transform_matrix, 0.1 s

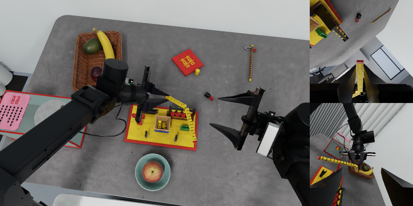R 336 -141 280, 16 99 -2, 76 -11 64, 69. L 400 -2 202, 21 -88 -42, 77 -12 63, 11. Camera 144 5 765, 38 4 -92, 11 -99 0
right matrix: -0.634 0.756 0.163 0.336 0.122 -0.110 0.986 -0.141 0.764 0.645 -0.023 0.280; gripper: 0.069
left matrix: 0.603 0.769 0.215 0.400 0.462 -0.116 -0.879 -0.002 -0.651 0.629 -0.425 0.202; gripper: 0.011

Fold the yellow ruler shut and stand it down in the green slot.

right gripper: 0.070
left matrix: 0.607 0.764 0.221 0.402 0.465 -0.115 -0.878 -0.002 -0.645 0.635 -0.425 0.201; gripper: 0.000
